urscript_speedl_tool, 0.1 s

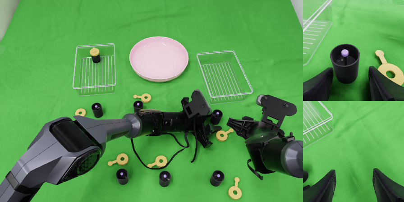R 287 608 342, 33 69 64, 89 0 -46, 49. L 187 679 405, 85 45 29, 32 0 -95, 45. Camera 688, 0 82 57, 100 0 0

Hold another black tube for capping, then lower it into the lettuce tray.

speedl(in_tool([0.000, 0.000, 0.000, 0.00, 0.00, 0.00]), a=5) # right
rq_move(130) # right
speedl(in_tool([0.003, -0.002, -0.005, 0.00, 0.00, 0.00]), a=5) # left
rq_move(149) # left
